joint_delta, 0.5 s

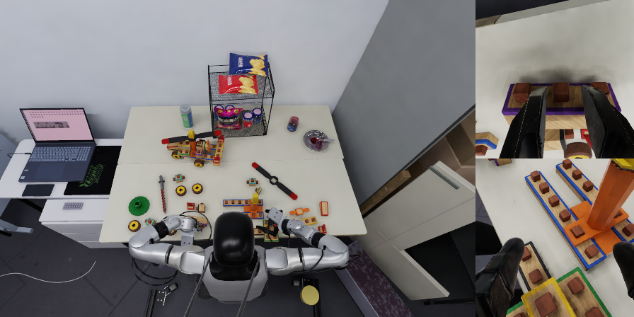R joints -6 -98 42 -32 58 -9 16, 205 -127 88, 40 71 -57, 87 -49 0, 69. L joints -36 84 -51 -34 54 -38 -54, 193 180 27, 25 -3 -97, 15 99 0, 28. Camera -157 8 1169, 53 -2 -85, -1 -100 2

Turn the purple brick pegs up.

R500500500500500500500501 L503490495502509505499472
